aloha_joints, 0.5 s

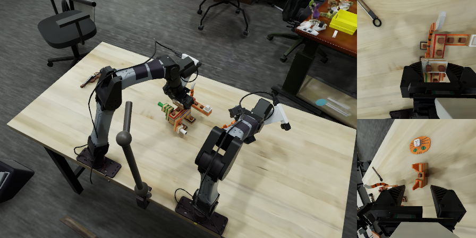R joints -10 89 64 -33 -26 32, 397 -231 113, 53 36 -77, -40 -70 -59, 77. L joints -30 112 103 -68 -5 -16, 383 46 127, 25 -5 -97, -22 -98 -1, 63. Camera -382 -345 1064, 56 29 -78, 47 -88 0
[-0.525, 1.949, 1.804, -1.180, -0.080, -0.282, 0.68, -0.170, 1.562, 1.109, -0.580, -0.453, 0.565, 0.83]

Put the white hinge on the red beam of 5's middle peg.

[-0.525, 1.947, 1.800, -1.176, -0.080, -0.282, 0.89, -0.171, 1.534, 1.106, -0.609, -0.429, 0.549, 0.83]
